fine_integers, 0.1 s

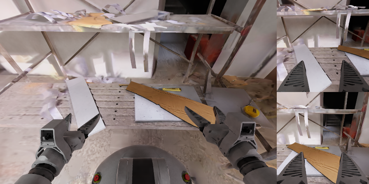R 346 -258 226, 95 0 -32, 0 -100 0, 119. L 334 262 194, 93 1 -38, 1 -100 -1, 119. Base. Camera 50 23 629, 71 -1 -71, -1 -100 0
34633,-25813,22601,25537,31,18271,11880,33381,26198,19414,-25996,2,-17432,11858,0,0,0

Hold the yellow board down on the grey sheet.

34638,-25814,22585,25541,30,18266,11872,33385,26198,19396,-26000,0,-17427,11858,684,-677,0
